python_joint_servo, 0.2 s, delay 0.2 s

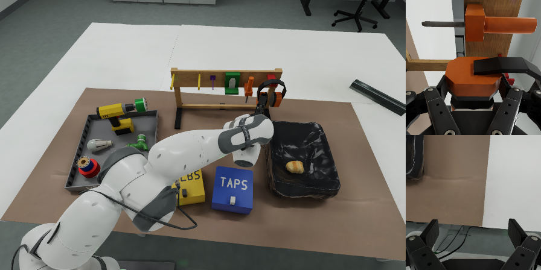R joints -15 -37 -26 -121 -9 95 -40, 279 -697 380, 18 1 -98, 8 -100 0, 88. L joints -56 48 10 -71 127 141 126, 714 -188 192, 97 -26 1, 0 2 100, 71. Camera 17 7 866, 58 7 -81, 10 -100 -1
right.servo_j([-0.255, -0.645, -0.461, -2.110, -0.151, 1.652, -0.699])
right.gripper.move(0.088)
left.servo_j([-0.975, 0.841, 0.177, -1.244, 2.222, 2.464, 2.204])
left.gripper.move(0.071)

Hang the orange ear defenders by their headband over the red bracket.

right.servo_j([-0.233, -0.761, -0.427, -2.189, -0.193, 1.635, -0.803])
right.gripper.move(0.052)
left.servo_j([-0.866, 1.081, 0.135, -0.866, 2.152, 2.569, 2.349])
left.gripper.move(0.030)
